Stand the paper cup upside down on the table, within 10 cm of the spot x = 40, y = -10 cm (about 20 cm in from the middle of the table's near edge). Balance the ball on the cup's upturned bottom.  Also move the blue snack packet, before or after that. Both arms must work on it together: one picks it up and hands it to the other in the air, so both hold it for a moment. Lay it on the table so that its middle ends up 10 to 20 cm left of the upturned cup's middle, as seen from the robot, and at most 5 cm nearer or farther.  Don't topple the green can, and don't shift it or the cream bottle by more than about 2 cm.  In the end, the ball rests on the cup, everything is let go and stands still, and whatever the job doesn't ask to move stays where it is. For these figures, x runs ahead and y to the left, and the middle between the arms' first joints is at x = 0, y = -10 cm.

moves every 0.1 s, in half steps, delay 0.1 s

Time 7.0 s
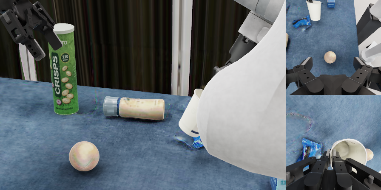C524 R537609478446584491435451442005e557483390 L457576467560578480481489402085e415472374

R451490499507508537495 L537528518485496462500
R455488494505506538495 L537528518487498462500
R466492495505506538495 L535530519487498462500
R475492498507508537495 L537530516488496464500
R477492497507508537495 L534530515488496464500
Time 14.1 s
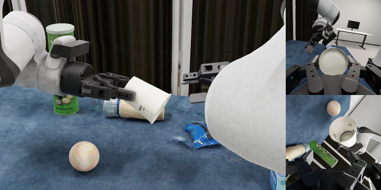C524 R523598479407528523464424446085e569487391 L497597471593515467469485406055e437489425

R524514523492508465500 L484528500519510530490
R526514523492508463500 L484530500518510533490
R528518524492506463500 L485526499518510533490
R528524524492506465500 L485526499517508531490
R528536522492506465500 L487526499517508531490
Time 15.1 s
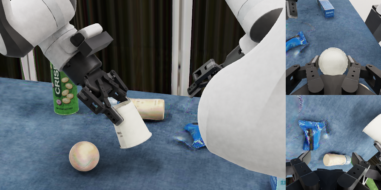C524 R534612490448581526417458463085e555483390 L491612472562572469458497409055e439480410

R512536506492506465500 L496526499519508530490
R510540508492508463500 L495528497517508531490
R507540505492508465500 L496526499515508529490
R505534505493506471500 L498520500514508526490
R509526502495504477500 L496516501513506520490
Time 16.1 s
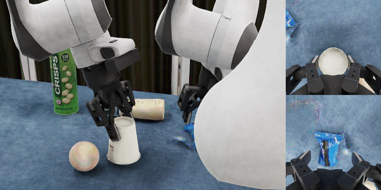C524 R536626492489597521404495473085e542487397 L490621471533593481450500413055e444480405

R505514503497502488500 L500514502
R503508503498502492500 L502508502
R502504502 L502504502
R506500501
R506500501
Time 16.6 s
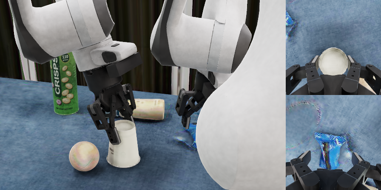C524 R536628492494598520403499474085e539488399 L490623472532593481450500413055e445480406

hold
hold
hold
L500500500500500500530
L500500500500500500530
L500500500500500500530
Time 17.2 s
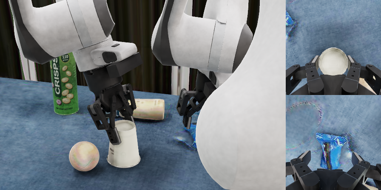C524 R537628492494598520403499474085e539488399 L490623472532593481450499413063e445480406

L500498500502500500522
L496476501502500500513
L490454502
L479426505
L467416510498500498500
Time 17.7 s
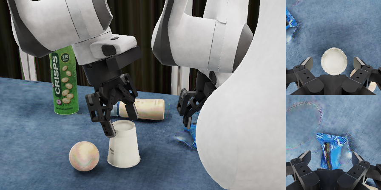C524 R537628492494598520403499474085e539488399 L489615473532593482450501413085e441478403

L454438513492502494500
L448466514489504488500
L452486515491504488500
L470488511494502491500
L481486508496502493500
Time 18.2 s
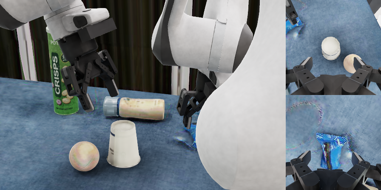C524 R537628492494598520403499474085e539488399 L479605477539589476449499414085e434476400

L484488510496502493500
L482490512496502493500
L486492509497502495500
L490494509
L489494507497500497500
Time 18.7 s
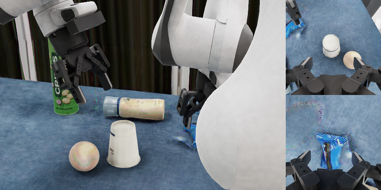C524 R537628492494598520403499474085e539488399 L475603479543586474448500415085e433476402

L487494507
L486494509497502495500
L493496506
hold
hold
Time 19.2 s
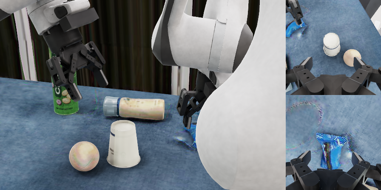C524 R537628492494598520403499474085e539489399 L473602481545585472447500415085e433477404

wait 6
R500506500
R498512502
R499512504
R499510506
R499510504
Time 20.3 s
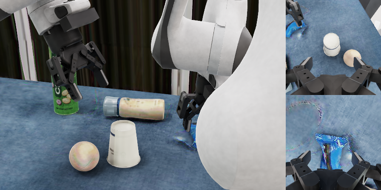C524 R537630493494598520403500474085e539490401 L473602481545585472447500415085e433477403

R498510502
R498514502
R499512504
R499510504
R499510504
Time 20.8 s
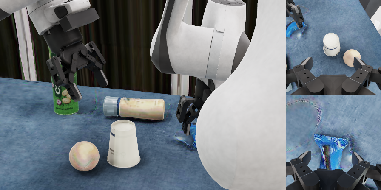C524 R537633493495598520403500474085e538492403 L473602481545585472447500415085e433476403

R499512504
R499512504
R499512504502502500500
R499512504
R498510502
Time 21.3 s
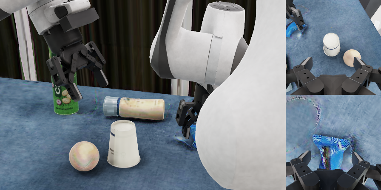C524 R536636494495598520403500475085e538494405 L473602481545585472447500415085e433476403

R501512504
R499510504
R499508504
R498506502
R500506502
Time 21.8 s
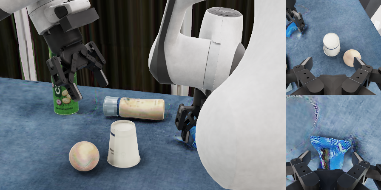C524 R536638495495598520403500475085e538495406 L473602481545585472447500415085e433476403

R500508500
R500510500
R500510500
R500514500
R500500500
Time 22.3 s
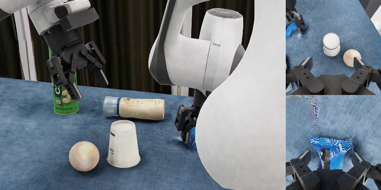C524 R536639495495598520403500475085e538496407 L473602481545585472447500415085e433476403

hold
hold
hold
hold
hold
R500498498500500500494
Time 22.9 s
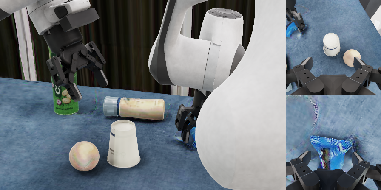C524 R536639495495598521403500475085e538495407 L473602481545585472447500415085e433476403

R500492498500500500494
R500492498500500500491
R500494500500500500495
R500494502500500500491
R502494500500500500494
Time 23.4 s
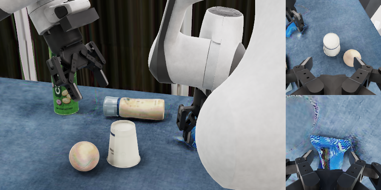C524 R536638494495598521403500475072e538495406 L473602481545585472447500415085e433476403

R500494500500500500490
R500496500500500500494
R500498500500500500491
R500498500500500500493
R500498500500500500460
